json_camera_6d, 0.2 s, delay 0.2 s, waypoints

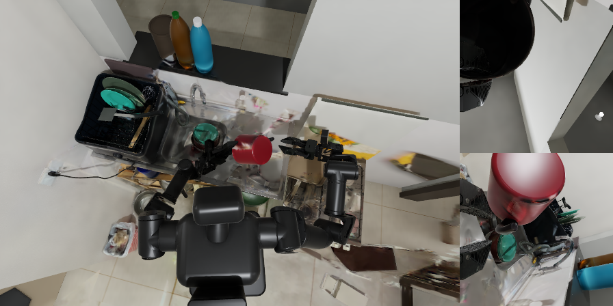R 254 -44 1113, -91 -20 37, 39 -73 56, 33. L 34 -45 1063, 70 -45 -55, -70 -30 -65, 7. Camera 1450, -1 -32 -95
{"right": {"position": [0.254, -0.044, 1.113], "rotation": [-0.159, -0.653, -0.740, 0.390, -0.730, 0.561], "gripper": 0.033}, "left": {"position": [0.034, -0.045, 1.063], "rotation": [-0.127, -0.840, 0.528, -0.698, -0.302, -0.649], "gripper": 0.007}}

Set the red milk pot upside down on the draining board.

{"right": {"position": [0.251, -0.047, 1.112], "rotation": [-0.151, -0.652, -0.743, 0.393, -0.729, 0.560], "gripper": 0.033}, "left": {"position": [0.039, -0.046, 1.058], "rotation": [-0.122, -0.837, 0.533, -0.713, -0.300, -0.634], "gripper": 0.001}}
